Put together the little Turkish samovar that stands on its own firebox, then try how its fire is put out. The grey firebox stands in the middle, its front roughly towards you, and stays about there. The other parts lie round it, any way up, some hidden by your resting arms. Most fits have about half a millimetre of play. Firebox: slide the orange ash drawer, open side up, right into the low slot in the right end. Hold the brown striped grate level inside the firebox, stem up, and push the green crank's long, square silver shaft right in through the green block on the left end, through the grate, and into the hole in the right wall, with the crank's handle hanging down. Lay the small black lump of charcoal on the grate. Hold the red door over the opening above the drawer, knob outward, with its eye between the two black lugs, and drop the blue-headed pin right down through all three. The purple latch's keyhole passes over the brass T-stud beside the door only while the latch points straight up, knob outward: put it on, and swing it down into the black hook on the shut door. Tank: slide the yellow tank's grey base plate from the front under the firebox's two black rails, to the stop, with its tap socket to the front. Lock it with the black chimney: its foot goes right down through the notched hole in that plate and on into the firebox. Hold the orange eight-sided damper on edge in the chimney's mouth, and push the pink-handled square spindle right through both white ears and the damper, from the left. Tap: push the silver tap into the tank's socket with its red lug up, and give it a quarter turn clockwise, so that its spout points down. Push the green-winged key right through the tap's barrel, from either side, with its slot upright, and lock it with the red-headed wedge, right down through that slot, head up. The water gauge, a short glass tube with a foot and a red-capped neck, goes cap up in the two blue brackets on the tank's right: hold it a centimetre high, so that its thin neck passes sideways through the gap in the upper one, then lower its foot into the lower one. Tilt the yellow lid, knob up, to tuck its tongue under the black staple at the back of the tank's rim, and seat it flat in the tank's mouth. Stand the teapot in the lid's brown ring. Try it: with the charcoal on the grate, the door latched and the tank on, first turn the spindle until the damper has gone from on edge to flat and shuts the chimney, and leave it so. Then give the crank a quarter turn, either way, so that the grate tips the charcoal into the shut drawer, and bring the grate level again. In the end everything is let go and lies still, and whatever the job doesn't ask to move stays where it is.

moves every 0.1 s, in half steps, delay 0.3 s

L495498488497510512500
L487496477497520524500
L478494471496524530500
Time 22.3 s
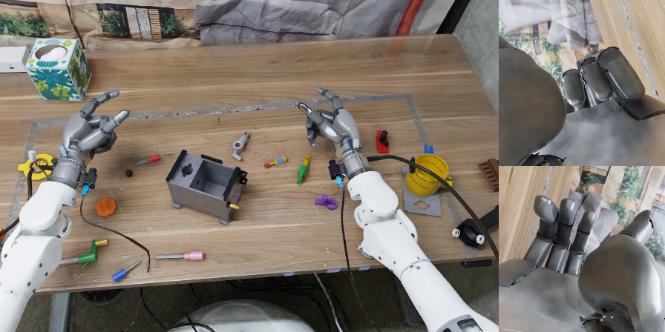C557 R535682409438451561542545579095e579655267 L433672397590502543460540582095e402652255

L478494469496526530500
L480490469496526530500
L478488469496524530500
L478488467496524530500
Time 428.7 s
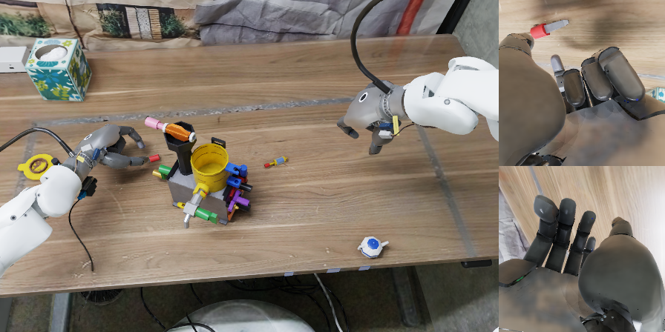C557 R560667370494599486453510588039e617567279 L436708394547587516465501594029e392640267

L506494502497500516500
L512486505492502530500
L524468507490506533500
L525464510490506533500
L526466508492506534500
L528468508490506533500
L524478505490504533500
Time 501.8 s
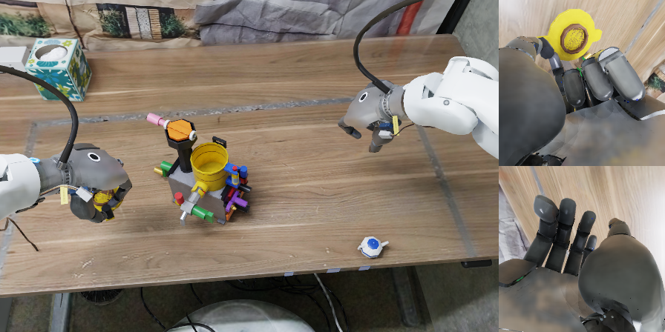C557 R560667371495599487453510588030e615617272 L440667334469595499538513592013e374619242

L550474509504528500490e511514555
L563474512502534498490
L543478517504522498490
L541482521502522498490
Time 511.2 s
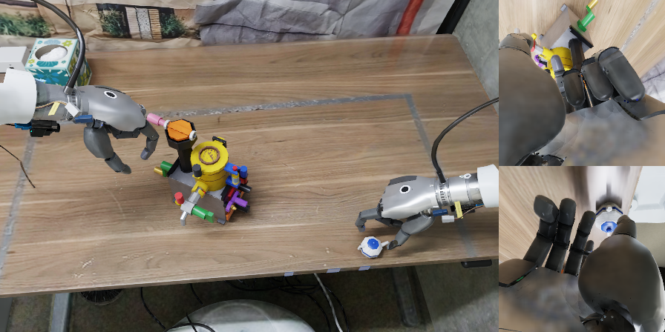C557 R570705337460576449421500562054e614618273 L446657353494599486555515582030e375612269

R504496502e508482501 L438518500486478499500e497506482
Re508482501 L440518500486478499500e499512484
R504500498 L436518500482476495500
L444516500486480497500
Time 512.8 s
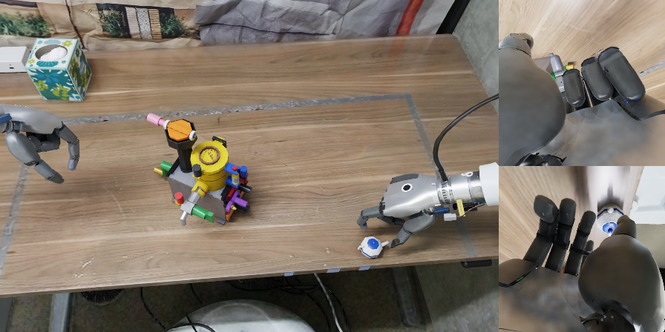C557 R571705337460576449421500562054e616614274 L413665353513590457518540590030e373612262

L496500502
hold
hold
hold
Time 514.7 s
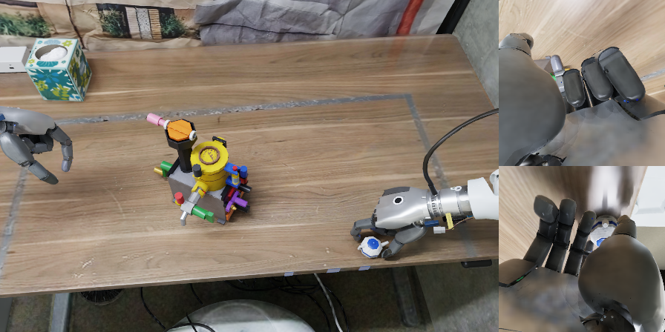C557 R568714335459576450422498562039e614617274 L411666353515588455514543589030e373612262

R502504496500498500465
R502504494
R500504496
R500504498
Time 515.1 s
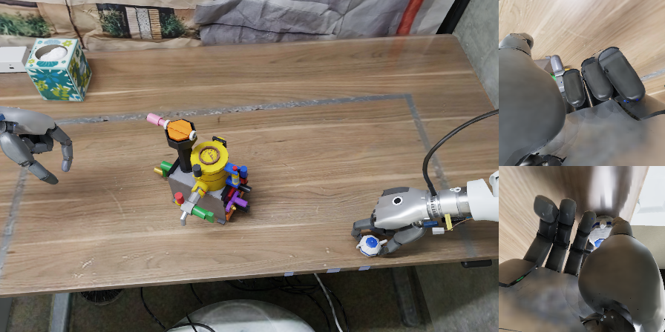C557 R568714335459577451422498562040e615616274 L411666353515588455514543589030e373612262

R500504498
R500504498
R500504498
R500504498
R500504498
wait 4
R500504498
R500480498
R500458496
R487450521506500498490
R473458546512502497490
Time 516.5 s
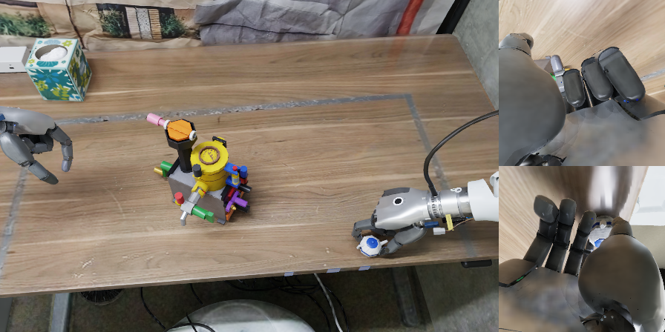C557 R568713335459576450422498562040e615616274 L411666353515588455514543589030e373612262

R471470542512502499490
R471474544512502499490
R467476554514504497490
R456470563516504499490
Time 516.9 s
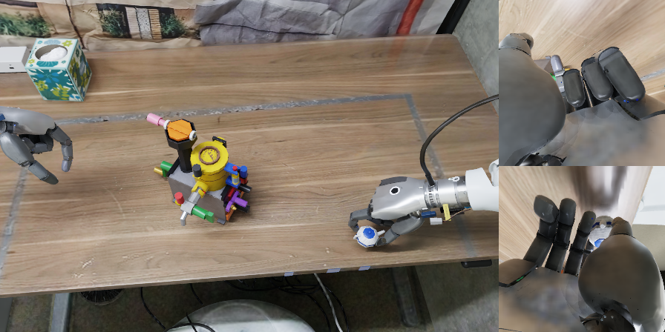C557 R564706340460579454422497563040e617613272 L411666353515588455514543589030e373612262

R467476542512500501490
R465476542512502501490
R461474552514504499490
R448466561516504501490e490520505
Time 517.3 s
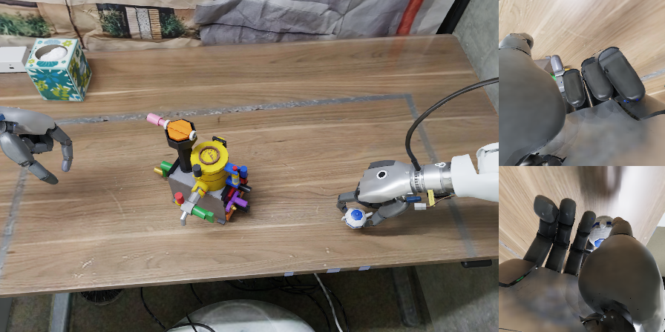C557 R559703349461583461424494564040e616613273 L411666353515588455514543589030e373612262

R464476538510502503490e490522503
R461472540510504505490
R461472548510506501490
R448462557514506501490
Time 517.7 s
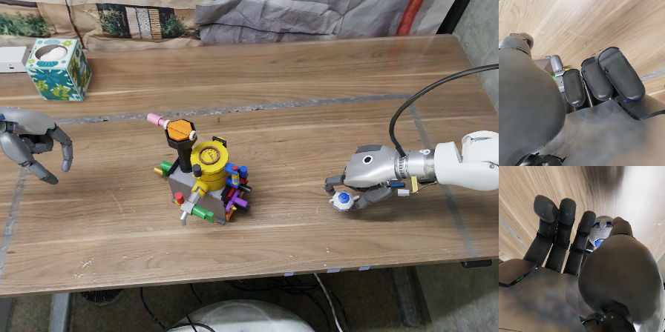C557 R552699358460586469426490566040e615615274 L411666353515588455514543589030e373612262

R464470538510504503490
R464466536510504503490
R459466546512508501490
R444454555514508503490e485524509
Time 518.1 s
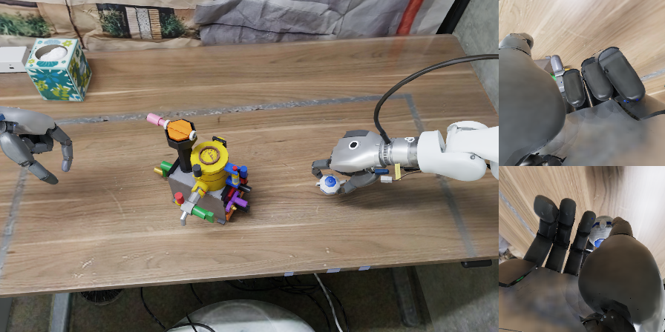C557 R545695366460588476428486568040e614617275 L411666353515588455514543589030e373612262

R462466534510504505490e488520507
R462466534508506504490
R459464542508508502490
R441452546512508505490
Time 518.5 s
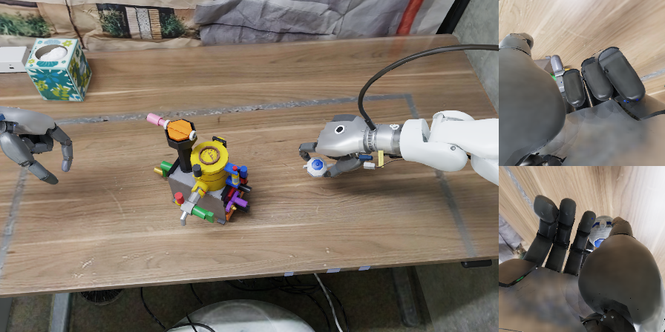C557 R539690373459590483432483571040e612619276 L411666353515588455514543589030e373612262

R460462534510506505490
R452454537510510507490
R437440552510516507490
R410422554511520511490
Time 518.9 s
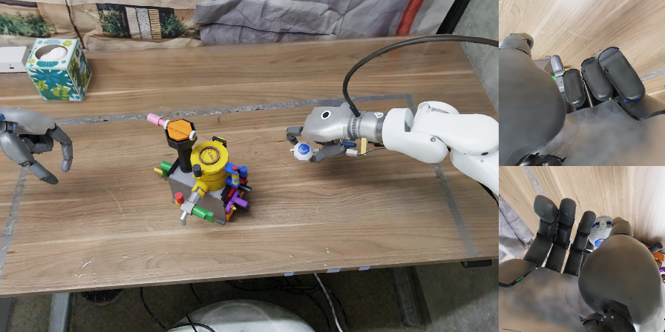C557 R531685380457590490436478574040e609623278 L411666353515588455514543589030e373612262

R405416550509522513490
R402416532503524514490
R398414522501526516490
R404428500497524516490
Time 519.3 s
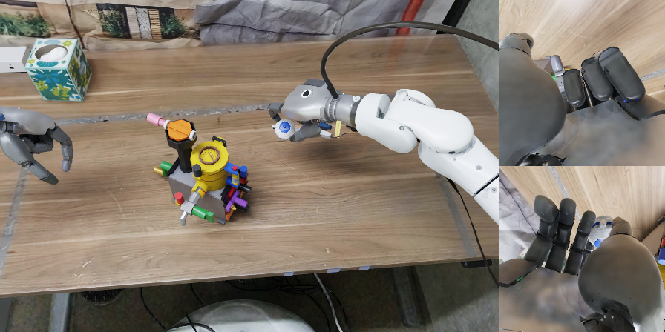C557 R521676389454589499448473581040e605628281 L411666353515588455514543589030e373612262

R413442483491520517490
R431454478491516515490
R440462468489514513490
R443468456485514513490
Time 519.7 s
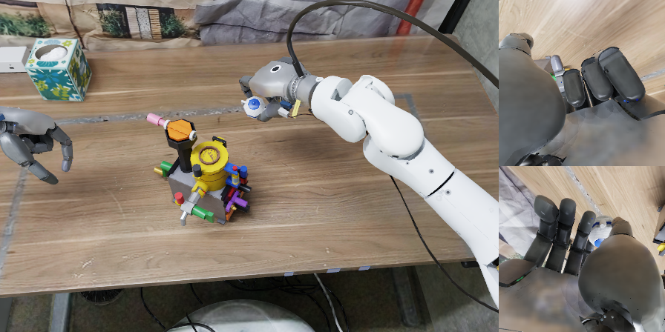C557 R503663391446584506469474591040e594635286 L411666353515588455514543589030e373612262

R443472454487512513490
R449476449485510511490
R456484441483508511490
R457486445485506509490
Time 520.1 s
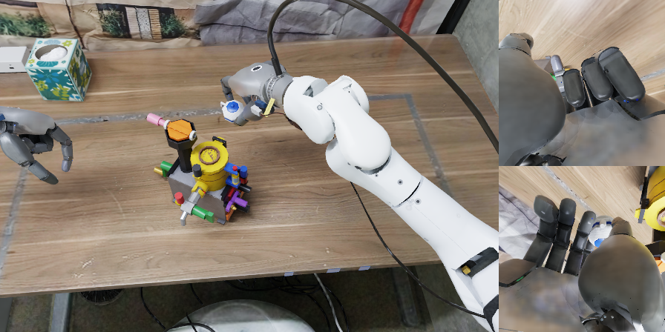C557 R493659383440580503481482596040e586640288 L411666353515588455514543589030e373612262

R467488454488504507490
R474490460490504505490e499490514
R482488471494504506490e507482516
R489490481498502502490
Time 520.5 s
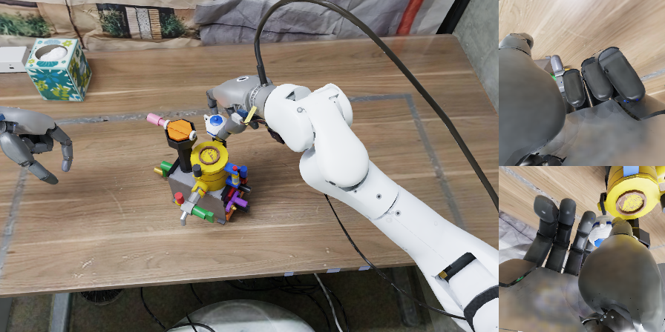C557 R486658371436577496486494599040e581642289 L411666353515588455514543589030e373612262

R495500492
R498506500
R498512502500500502490e516486505
R500512504e520484507
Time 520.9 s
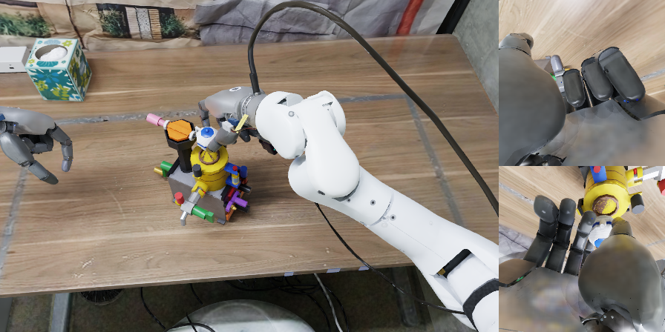C557 R483658367435575494489498599040e581641291 L411666353515588455514543589030e373612262

R505508508
R502506506
R500506504
R502502504
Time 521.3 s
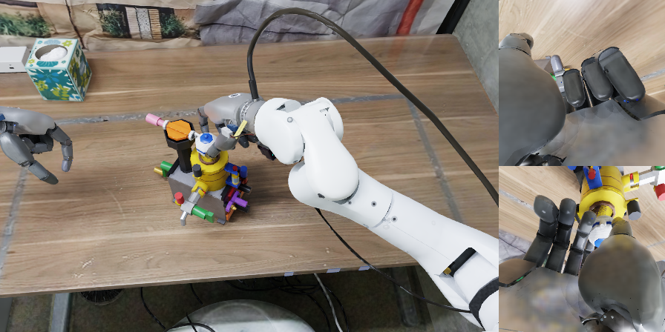C557 R483661366434575493488499599040e583640291 L411666353515588455514543589030e373612262

R502498506e508490506
R501496508e508490506
R503494508
R501490508
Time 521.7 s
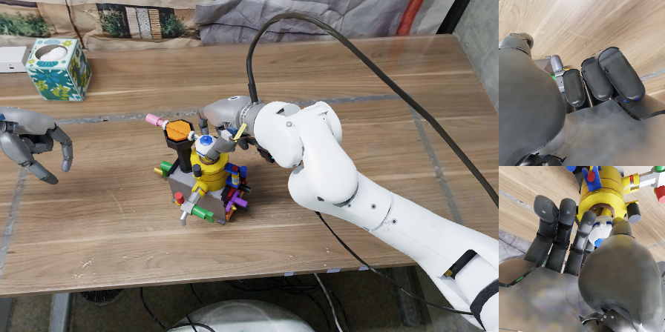C557 R483663365434575493488499599040e583640291 L411666353515588455514543589030e373612262

R502494506
R500496502
hold
hold
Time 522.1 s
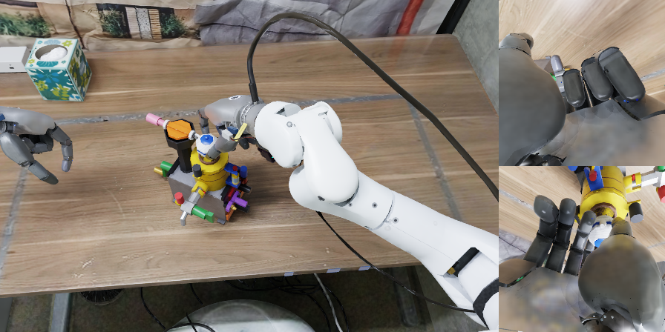C557 R483662366434575494489498599040e584639291 L411666353515588455514543589030e373612262

hold
hold
R502506500
R502512500
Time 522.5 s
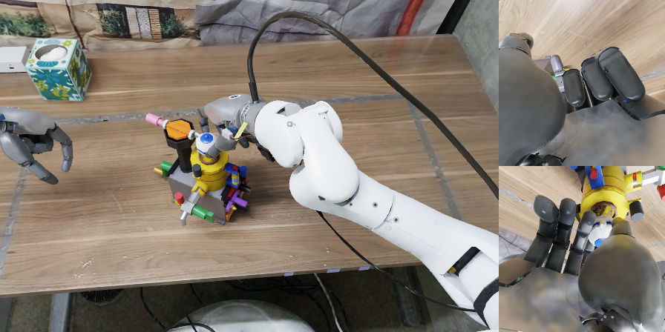C557 R483662366434575494489498599040e584639291 L411666353515588455514543589030e373612262

R502516498
R502518496
R502518498
R500518498e508494501
R500518498e508494502
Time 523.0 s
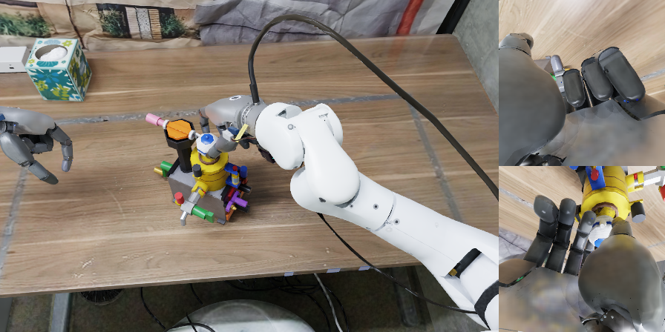C557 R483663367434575495489497599040e585639291 L411666353515588455514543589031e373612262

R504514500
R502512500
R502514500
R502512498
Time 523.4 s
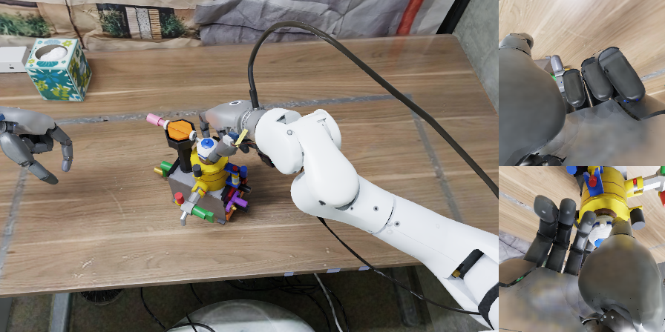C557 R483665366434575494488497599040e586639290 L411666353515588455514543589031e373612262

R502508498
R500506500
R500506500
R500504500
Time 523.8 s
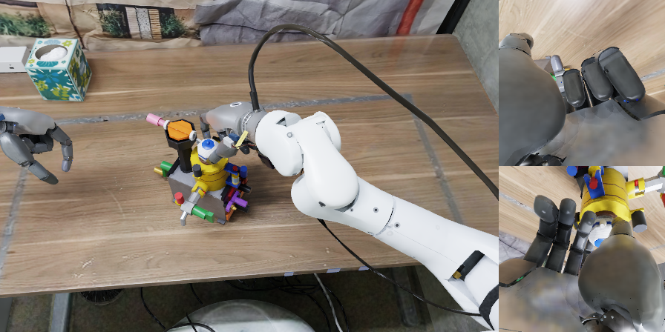C557 R483666366434575494489497599040e586639290 L411666353515588455514543589031e373612262

hold
hold
hold
R500502500502500500525
